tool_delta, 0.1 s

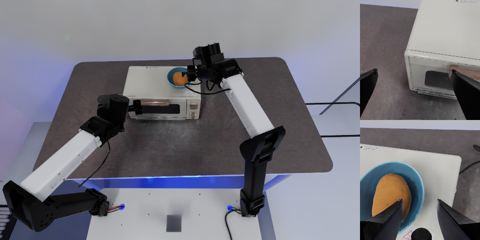R 54 577 597, -35 68 65, 94 23 27, 41. L -245 624 477, -13 51 85, 99 1 14, 86. Camera 865, -1 84 54, 100 2 0

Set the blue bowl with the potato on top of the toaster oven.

R507497454504508500541 L500500500500500500501
